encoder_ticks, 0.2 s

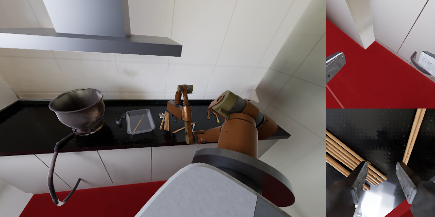R joints 121 -76 -41 -103 -2 137 61, 466 -620 79, -1 0 -100, -99 12 1, 33. L joints 71 99 -94 -83 10 44 -17, 667 448 -88, 76 -2 -65, 1 -100 3, 84. Base. Head -47 38. Camera 101 -40 681, 52 -61 -59, -72 -69 7
3427,1184,1576,879,2029,3603,2739,33,2858,3176,973,1109,2160,2553,1854,84,0,0,2048,1516,2478

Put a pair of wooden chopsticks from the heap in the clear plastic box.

3374,1179,1631,856,2043,3588,2736,33,2858,3176,973,1109,2160,2553,1854,84,0,0,2048,1517,2478
